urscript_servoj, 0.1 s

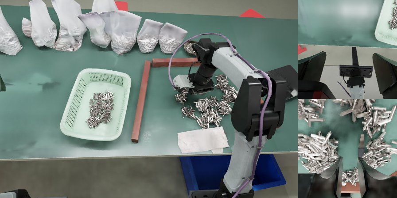R joints 5 126 102 -67 -2 -100, 425 -303 52, -2 3 -100, 97 26 -1, 26. L joints 11 85 111 -88 4 10, 271 356 317, 46 2 -89, 1 -100 -1, 87. Camera 2 3 736, 48 -10 -87, -5 -99 9
servoj([0.0888, 2.1948, 1.7747, -1.1700, -0.0333, -1.7434]) # right
rq_move(179) # right
servoj([0.1989, 1.4887, 1.9324, -1.5370, 0.0760, 0.1681]) # left
rq_move(0) # left

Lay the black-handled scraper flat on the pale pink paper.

servoj([0.1001, 2.2242, 1.7214, -1.0738, 0.0014, -1.7658]) # right
rq_move(180) # right
